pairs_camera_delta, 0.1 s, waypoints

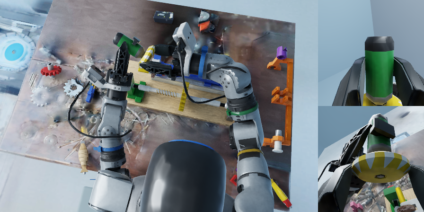R -25 -117 709, -96 -18 21, 27 -67 69, 64. L -81 -143 703, 19 -95 -24, 2 25 -97, 31. Camera 859, 0 -31 -95

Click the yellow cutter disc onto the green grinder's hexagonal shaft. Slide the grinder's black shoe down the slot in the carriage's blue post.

R: position x=-5 y=+0 z=-7 rotation rx=+0.6 ry=-1.0 rz=-0.1 grip=-14 | L: position x=+5 y=+1 z=+1 rotation rx=+0.1 ry=-0.1 rz=+1.5 grip=-15
